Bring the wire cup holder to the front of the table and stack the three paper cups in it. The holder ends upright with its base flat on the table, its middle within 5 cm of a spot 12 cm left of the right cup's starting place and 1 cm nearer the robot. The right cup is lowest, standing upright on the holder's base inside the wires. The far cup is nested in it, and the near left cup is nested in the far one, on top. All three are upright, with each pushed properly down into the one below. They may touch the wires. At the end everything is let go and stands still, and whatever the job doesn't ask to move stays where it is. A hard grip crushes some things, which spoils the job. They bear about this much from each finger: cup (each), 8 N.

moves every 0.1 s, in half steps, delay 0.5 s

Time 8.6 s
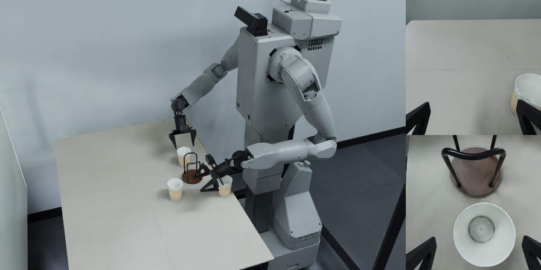C534 R483797670516582445404501473089e532755792 L499784583412536468466501594089e647773643

hold
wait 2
R499516491
R498532482
R498532480
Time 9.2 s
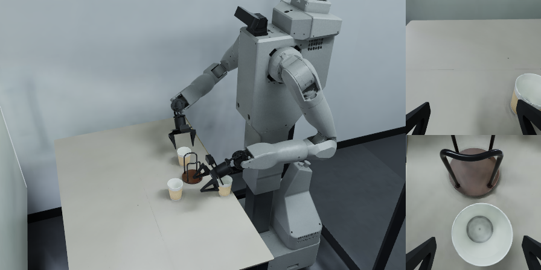C534 R483797670516582445404501473089e532755791 L499784583412536468466501594089e647773643

R509524480
R506510489498502499481
R502502494498502499481
R503500497500500500491
hold
R503500497
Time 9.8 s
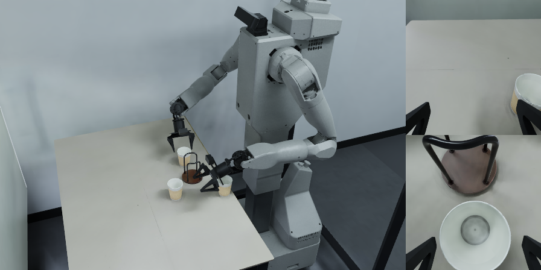C534 R482802668515582445403501474089e532757790 L499784583412536468466501594089e647773643

R504500499
R505476498
R503454497
R505412491
